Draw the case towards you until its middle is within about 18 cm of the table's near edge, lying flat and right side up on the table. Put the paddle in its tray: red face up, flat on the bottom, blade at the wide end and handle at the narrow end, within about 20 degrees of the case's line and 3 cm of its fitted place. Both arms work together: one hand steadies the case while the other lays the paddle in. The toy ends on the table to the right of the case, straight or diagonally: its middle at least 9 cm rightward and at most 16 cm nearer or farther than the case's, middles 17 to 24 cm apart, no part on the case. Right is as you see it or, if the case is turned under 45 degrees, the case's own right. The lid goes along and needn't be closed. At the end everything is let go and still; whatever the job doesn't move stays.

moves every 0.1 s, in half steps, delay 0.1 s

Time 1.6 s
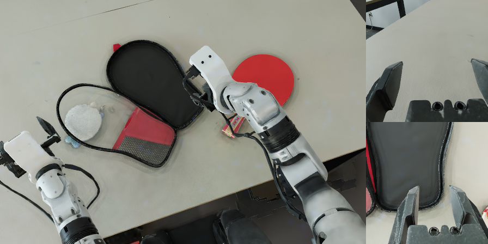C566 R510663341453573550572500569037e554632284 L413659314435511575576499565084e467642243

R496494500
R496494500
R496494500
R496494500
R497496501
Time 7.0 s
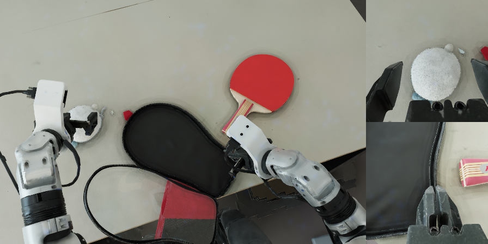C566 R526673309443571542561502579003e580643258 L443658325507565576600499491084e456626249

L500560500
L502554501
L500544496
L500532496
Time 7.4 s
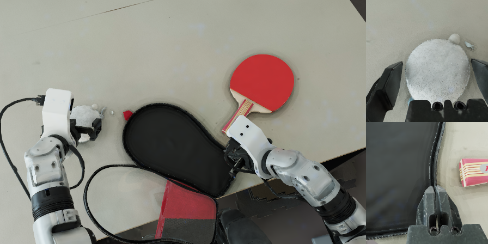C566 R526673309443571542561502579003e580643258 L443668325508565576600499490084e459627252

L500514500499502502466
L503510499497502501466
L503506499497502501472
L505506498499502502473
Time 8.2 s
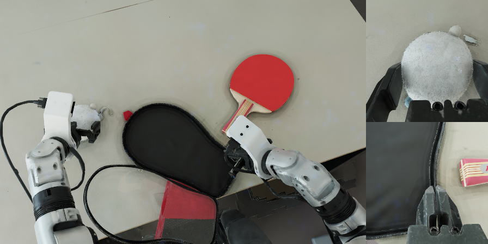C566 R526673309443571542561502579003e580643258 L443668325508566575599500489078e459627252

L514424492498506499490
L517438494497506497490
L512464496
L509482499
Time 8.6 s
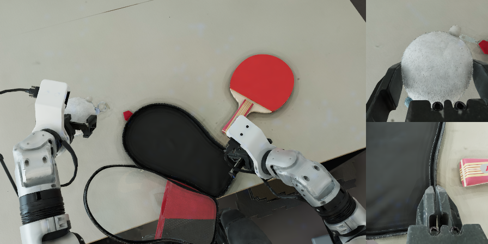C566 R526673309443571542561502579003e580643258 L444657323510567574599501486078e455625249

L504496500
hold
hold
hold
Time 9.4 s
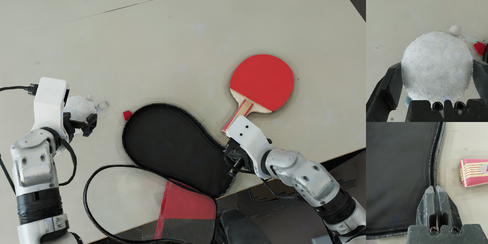C566 R526673309443571542561502579003e578643259 L445655323511567573599500486078e455624249

R434494476503500497498 L515490495
R412494467505500498498 L514494492500506500490
R408496466507502494498 L520494492498508499490
R413498465505502493498 L518494492497508501490
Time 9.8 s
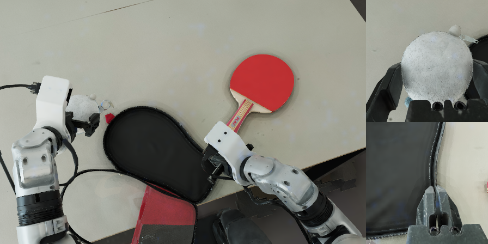C566 R513672305443570544562501579003e569647259 L447653323513567573599500483078e455625249

R420498468505502493498 L521496491497508501490
R445502475504500495498 L522496493497508501490
R462504482 L522500493498506499490
R480500490503498497523 L522502493496506499490
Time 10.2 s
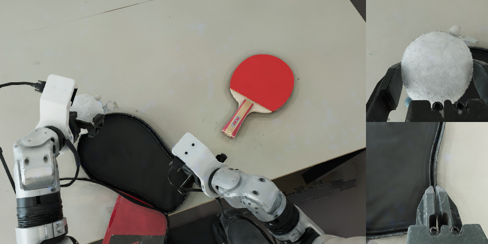C566 R501672300446570546563497578003e557650258 L450652322516567572598500478078e454625248

R484494492501498498523 L523500496498508499490
R493486495500500500516 L523502496497508501490
R496480494 L525502496497508501490
R497454497500506506500 L525504496498506499490
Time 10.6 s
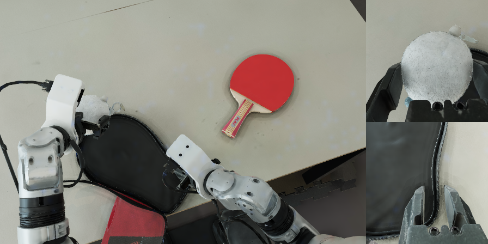C566 R499671300447571547563496577024e554650258 L454651321519568571597500474078e454625248

R495434496498508510500 L525506496498506499490
R514432509501522509533 L524506498498508499490
R526438516498530510533 L524506498498508499490
R540466525495542509520 L524506498498508499490
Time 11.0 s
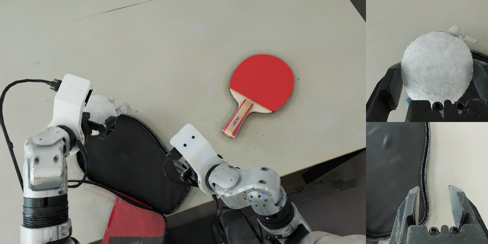C566 R501661303450567556572497569045e551649260 L457651321521568570596500471078e454625248

R558492545498554506500 L526502499498508499490
R566506557501560503500e525502501 L524504498498506499490
R571510561502562501500e528500504 L524504498498506499490
R571510561502562501500 L522502499
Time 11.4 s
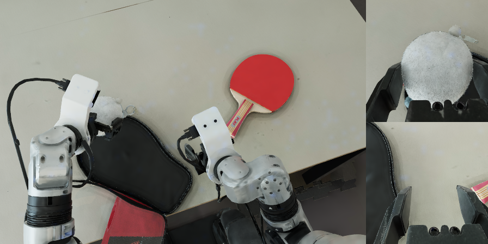C566 R512658312469565569591499541056e552649261 L461651321524568569594500467078e455625248

R566512557501560503500 L516504497498504499490
R575512562502564501500 L513504499
R577512563503566499500 L509506499
R570508560504562500500 L506504500
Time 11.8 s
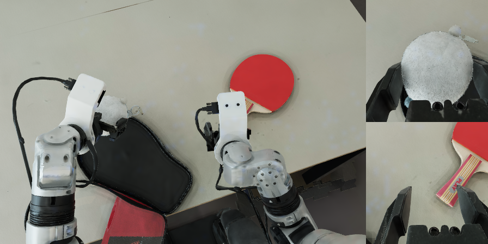C566 R525660323497564576600499505056e553648262 L463651321526569568594500465078e455626249

R565508556504558500500 L504504500
R547506541503542499500e472492511 L503504499
R530504528500528500500e474494507 L503504499
R514502514501512498500
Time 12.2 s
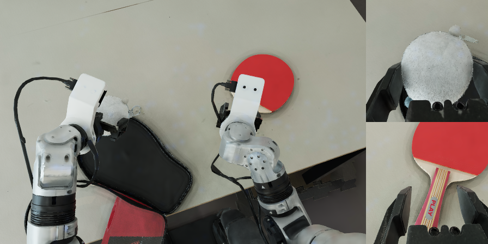C566 R536662331521564574596500473056e550647265 L464651321526569568593499464078e455626249

R504498506
R493496502
R492496499
R492496499
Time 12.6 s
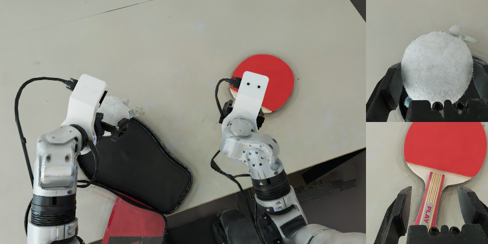C566 R538662333525563573595499468056e549647265 L464652321526569568593499464078e455626249

R492496499
R492496499
R494496500
R496496500
R497496501
hold
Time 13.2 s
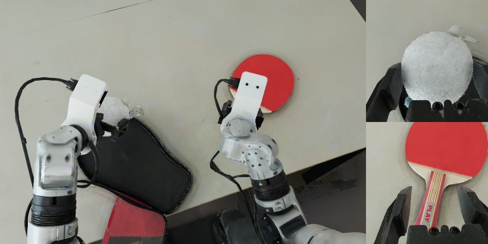C566 R538662332525563573595499469056e548647265 L464652321526569568593499464078e455626249

hold
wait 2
R500508500502500501500
R498516499504502500500
R500536500507502498500
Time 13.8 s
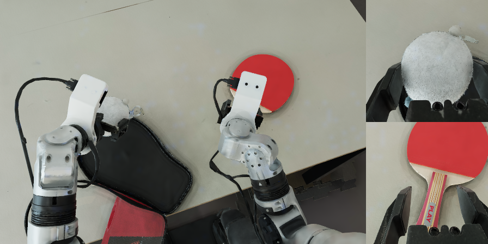C566 R537662333524562574595500470056e548647265 L464652321526569568593499464078e455626249

R503552499508504495500
R503558499506502496500
R503554499
R503542499
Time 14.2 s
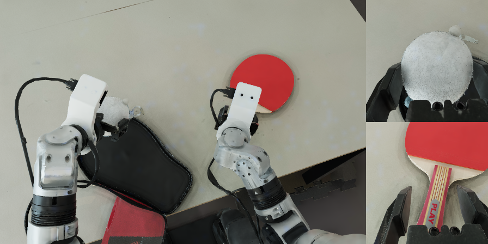C566 R536669333525559577595500469056e550648262 L464652321526569568593499464078e455626249

R507532498
R507520498498502499460
R507514498498502499460
R507510498498500499460
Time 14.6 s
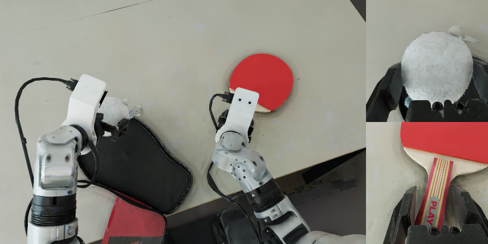C566 R536673333526558577595501468038e550649261 L464652321526569568593499464078e455626249

R508514496495500496469
R510514497495502496469
R510514495495502496469
R508514495
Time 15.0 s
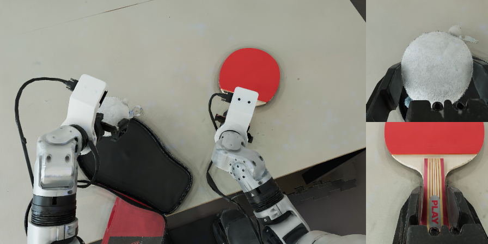C566 R536673333525558578595501469032e550649261 L464652321526569568593499464078e456626249

R508512495
R508502495496498499490 L524500505500502500490
R508492495496496499490 L544500508
R510462497498488499490 L592502517500506500490
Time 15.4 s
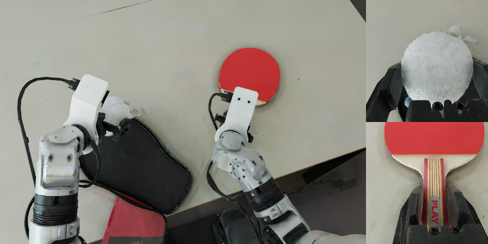C566 R536673333525558578595500470032e551649261 L466652321527569567593499464078e457627250

R511436500502484501490 L623500524502506501490
R536420513506478500490 L645500528502508501490
R557418523508474503490 L641500527501506503490
R574428530508474503490 L641506527500506504490
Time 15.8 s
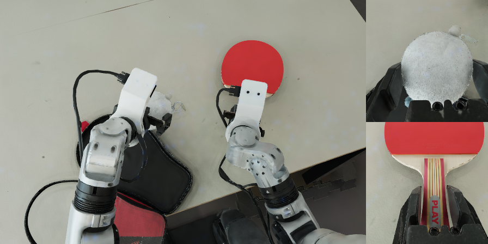C566 R541664334518558580598497480032e556648263 L490652325532568566591497459078e468630256

R575440528507474505490 L637514527500506504490
R554460520504480506490 L595550520500502506490
R541472515502488505490 L556580516502500507490
R520484510502494507490 L522586510504500506490
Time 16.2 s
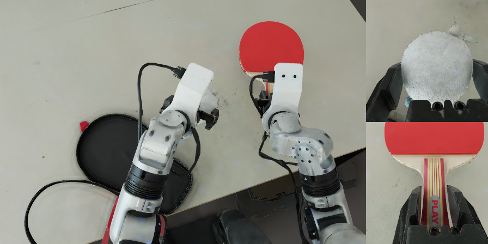C566 R552655338506556583600497494032e568644267 L511657329534568565590497456078e483632261

R515488506 L513578505502502505490
R509492503 L508552503503504503490
R509492503 L506534502503504503490
R511492504504504501490 L509514499503504503514
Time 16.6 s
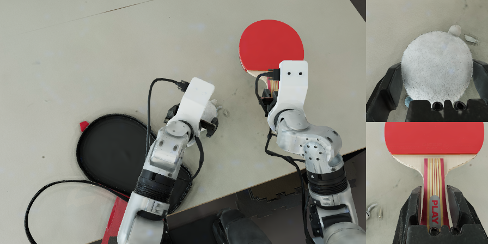C566 R553655339503556583600499497032e570644267 L512669330532568566591499458078e485635259

R509492505504504501490 L509504499501504503507
R507492505 L508504495499504504506
R506494502 L508504496
R504496501 L508478495
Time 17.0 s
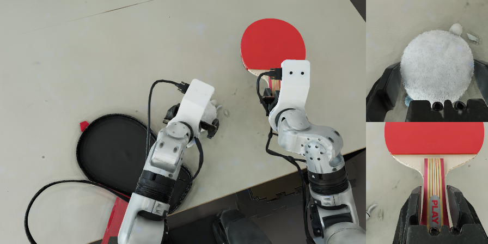C566 R554654339503556583600499496032e570643267 L512671330532568566591499458083e485635259

L507456494
L488416487
L471390481498498499500
L426424470494492500500
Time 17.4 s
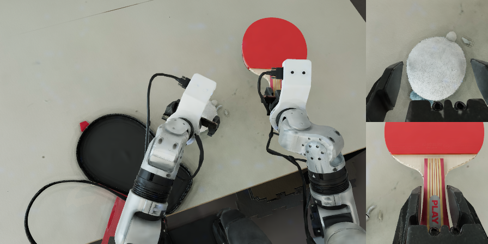C566 R554654339504555583600500496032e570643267 L510662329531568566590501457083e483634259

L389472465487488501500
L360508463484486503460
L371512463485488501460
L371514463485488501464
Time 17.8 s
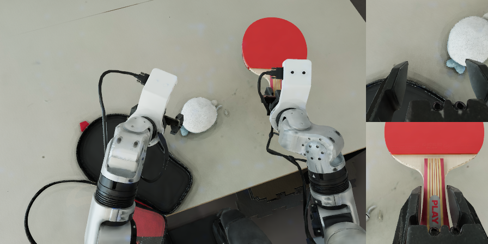C566 R554654339504555583600500496032e570643267 L489656324523574564594501465061e471631257

L366514465485486501483
L363516466485486501493
L369518468485486501500
L368516470485486501500
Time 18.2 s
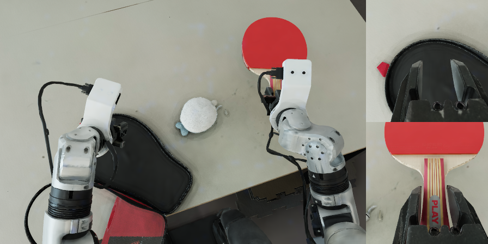C566 R554654339504555583600500496032e570643267 L463659318515580558597500475035e458627251

L373514474487486501500
L401512480490488503500
L427512484492490504500
L463504491497496503500
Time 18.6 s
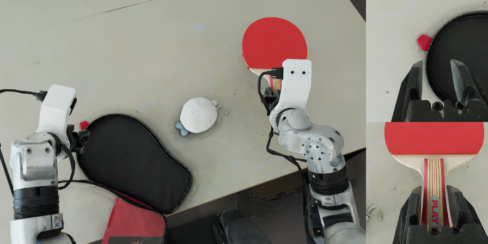C566 R554654339504555583600500496032e570643267 L445661314511584554598499482034e453621249

L477500494
L488496498
L490498498
L490498498
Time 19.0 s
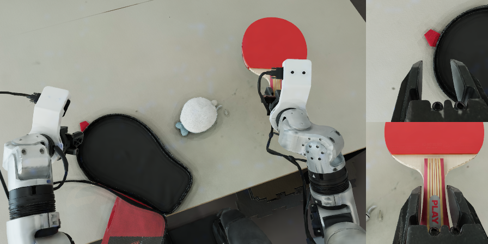C566 R554654339504555583600500496032e570643267 L442662313510584553598499482034e453620250

L490498498
L494496500
L498496499
L498498499
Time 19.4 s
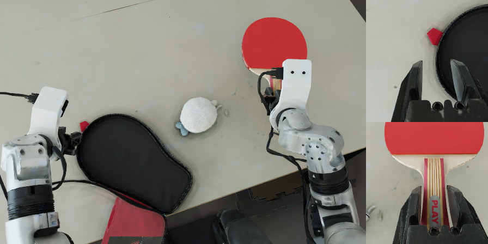C566 R554654339504555583600500496032e570643267 L441662313509584553599499483034e453619249

hold
hold
hold
R483500487500492500490 L501508498500498496489
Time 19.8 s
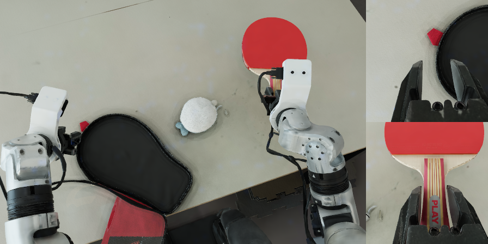C566 R554654339504555583600500496032e570644267 L441661313509584553599500483034e453619249

R467500475500484500490 L501516496499498491489
R428500448498468499490 L505534493497498484494
R396502425497454501490 L509548493498500478500
R378502410497444501490 L508552495497500484500
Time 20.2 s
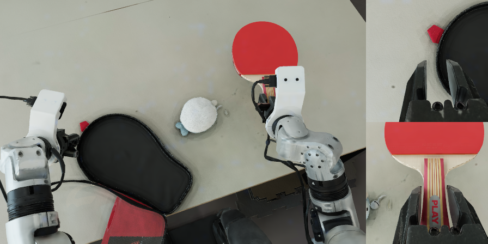C566 R547653334495555583600499507032e570645265 L441665312513584552599494484024e453620250

R375500407498442499490 L502552494498498493500
R375500407496442499490 L501538496
R372502403496440499490 L500528496
R374502402496440499490e485500512 L500514500500500500476
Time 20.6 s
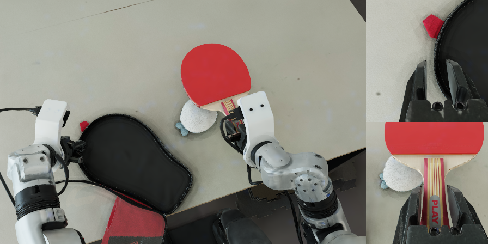C566 R526653319468556576592500539032e567647262 L442672311517584551598489485024e455622251

R373502400498440499490e482496519 L502510501500502500476
R377518399496440499490 L503506499500502500489
R382532399494440500490 L502504501
R409548417496448499490 L504504500
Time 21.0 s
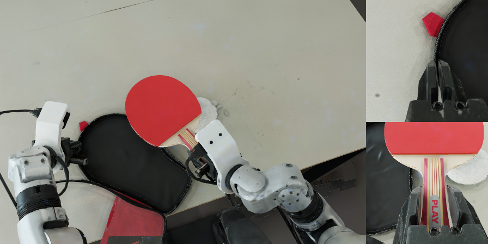C566 R505654302443557560572500569032e565647264 L442673311517584552598489485004e456622252

R434558437498460499490 L503504499
R458546459500474500490 L504504500
R472532472500484500490 L503504499
R484516486499492502490 L503504499
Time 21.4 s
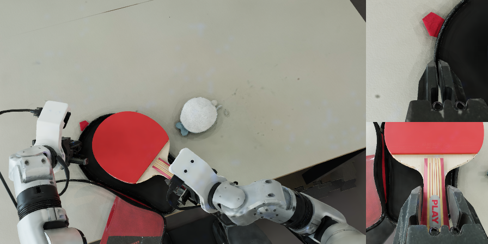C566 R495662291432559544554500584032e565646265 L442673311517584552598490484004e456622252

R491508495 L501504498
R496502500
hold
hold
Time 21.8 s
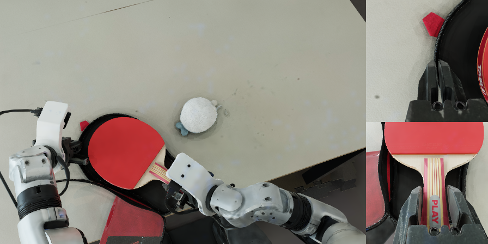C566 R494664290430558542552500586032e566646265 L442673311517584552598489484004e456622252

hold
hold
hold
hold
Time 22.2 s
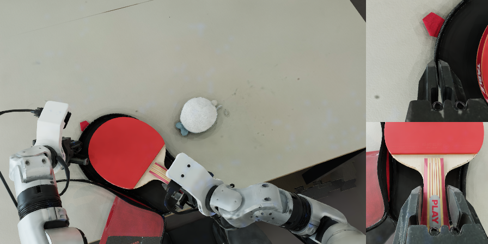C566 R494664290431558542552500585032e566646264 L442673311517584552598490484004e456622252

hold
R496504500499500497490
R496508500498500495490
R491518501495500490490
R489524502492502486490
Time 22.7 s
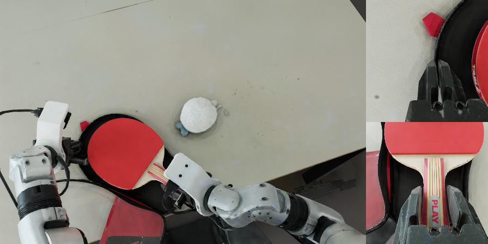C566 R493665290432560542553500585032e564646264 L442674311517584552598490484004e456622252

R482524504494500493490
R479522509
R483524511505500504490
R485524512508500507490
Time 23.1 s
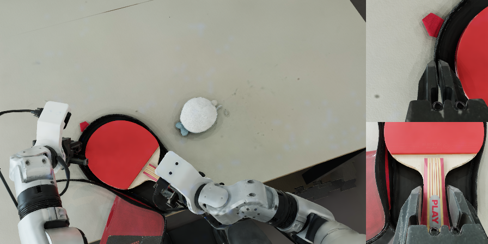C566 R489669291433562541553502585032e561647265 L442674311517584552598490484004e456622252

R492524505509500510490
R499524504508500512490
R502518501507500509490
R502512501506498507490
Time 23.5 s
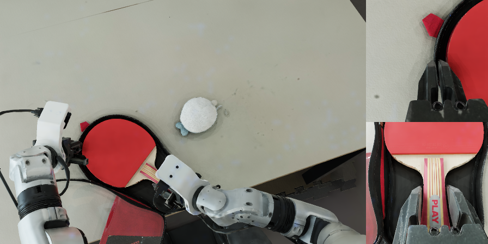C566 R488672292429555544554502584032e563647264 L442674311517584552598490484004e456622252

R504512500
R504512500
R507512498
R507512498
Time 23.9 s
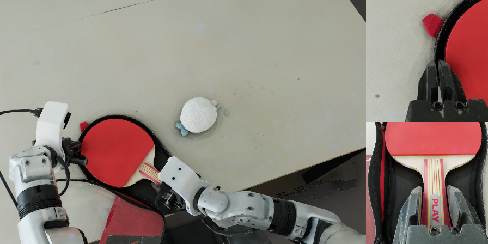C566 R487672292427552545553502585032e564647263 L442674311517584552598490484004e456622252

R507512498500500494490
R507512498500500494490
R507512498
R507510498
R507508498500500496514
